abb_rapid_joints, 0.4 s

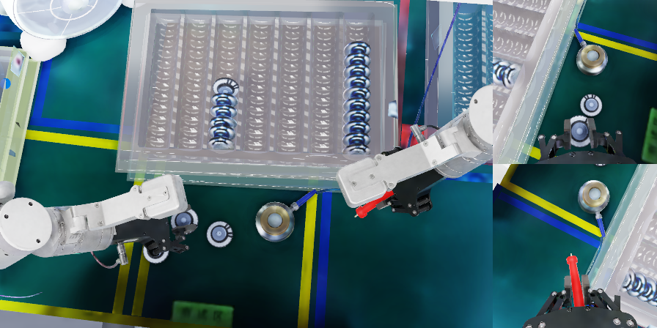R joints 82 53 -104 -106 23 13 62, 306 -102 113, -22 36 -91, 86 52 0, 13. L joints -67 87 114 -127 -43 13 -14, 249 170 78, 25 -58 -77, -92 -40 0, 22. Camera 149 14 890, 23 9 -97, 12 -99 -6
T_ROB_R: MoveAbsJ [82.4,52.8,-104.2,-106.3,22.8,13.4,61.9], vmax, fine, tool0;
T_ROB_R: g_MoveTo 13.3;
T_ROB_L: MoveAbsJ [-66.9,87.1,113.7,-126.8,-43.4,13.3,-14.4], vmax, fine, tool0;
T_ROB_L: g_MoveTo 21.8;

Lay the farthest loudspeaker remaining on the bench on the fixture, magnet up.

T_ROB_R: g_MoveTo 0.0;
T_ROB_L: MoveAbsJ [-61.2,67.7,107.6,-128.2,-53.4,23.5,3.2], vmax, fine, tool0;
T_ROB_L: g_MoveTo 0.0;
